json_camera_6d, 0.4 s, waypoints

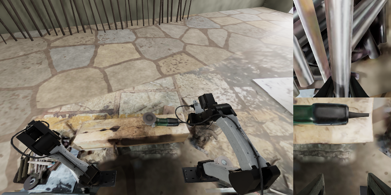R 273 150 722, -19 39 90, 98 7 18, 47. L -664 330 868, -15 64 75, 37 -67 65, 18. Camera 1002, 2 -65 -76
{"right": {"position": [0.273, 0.150, 0.722], "rotation": [-0.011, -0.917, 0.399, 0.981, 0.067, 0.181], "gripper": 0.047}, "left": {"position": [-0.664, 0.330, 0.868], "rotation": [-0.916, -0.377, 0.136, 0.371, -0.668, 0.645], "gripper": 0.018}}

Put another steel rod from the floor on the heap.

{"right": {"position": [0.273, 0.150, 0.722], "rotation": [-0.013, -0.917, 0.398, 0.981, 0.066, 0.183], "gripper": 0.048}, "left": {"position": [-0.697, 0.347, 0.891], "rotation": [-0.961, -0.265, -0.075, 0.155, -0.745, 0.649], "gripper": 0.000}}
